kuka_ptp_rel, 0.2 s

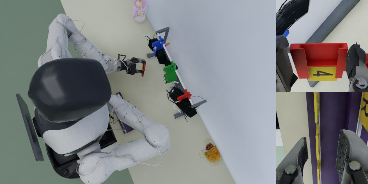R joints 4 -86 -32 -118 -7 27 51, 158 60 94, -1 22 -98, 100 2 0, 33. L joints 55 -26 -9 -112 74 41 -3, 423 200 163, 91 -36 -21, -41 -66 -63, 59. Camera 193 -221 1330, 11 23 -97, 92 -40 1

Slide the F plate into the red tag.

R: PTP_REL {A1 -0.91, A2 -1.54, A3 0.03, A4 1.05, A5 -0.30, A6 0.73, A7 -0.38}
R: GRIP(33.7)
L: PTP_REL {A1 1.95, A2 -0.16, A3 -2.33, A4 0.13, A5 0.80, A6 -0.90, A7 -0.08}
L: GRIP(18.7)
